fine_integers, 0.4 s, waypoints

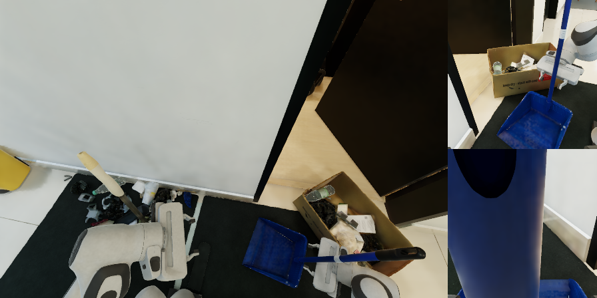R 304 -293 254, 25 85 -46, 96 -29 -1, 77. L 263 174 582, 30 -74 -61, -93 -37 0, 78. Camera 202 55 1186, 54 11 -83, 18 -98 -2
30448,-29286,25399,-18114,-13349,-10957,7699,26282,17403,58204,20231,-13750,10010,7782

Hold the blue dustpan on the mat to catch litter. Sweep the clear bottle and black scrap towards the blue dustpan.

30266,-29605,26044,-18066,-13334,-11014,7792,26273,17395,58211,20228,-13748,10010,7789
